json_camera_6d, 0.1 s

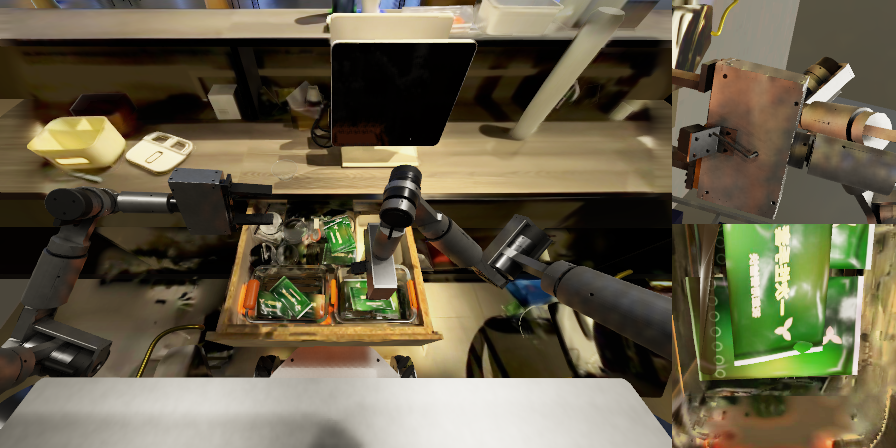R 89 144 589, -1 54 84, 0 -84 54, 72. L -152 -40 499, 98 1 22, 16 -69 -70, 72. Base. Head 0 57. Camera 585, 0 -54 -84
{"right": {"position": [0.089, 0.144, 0.589], "rotation": [-1.000, -0.003, -0.005, 0.000, -0.843, 0.538], "gripper": 0.072}, "left": {"position": [-0.152, -0.040, 0.499], "rotation": [-0.146, -0.724, 0.675, 0.164, -0.690, -0.705], "gripper": 0.072}, "base": [0.000, 0.000, 0.000], "head": [-0.001, 0.999]}

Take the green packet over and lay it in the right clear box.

{"done": true}
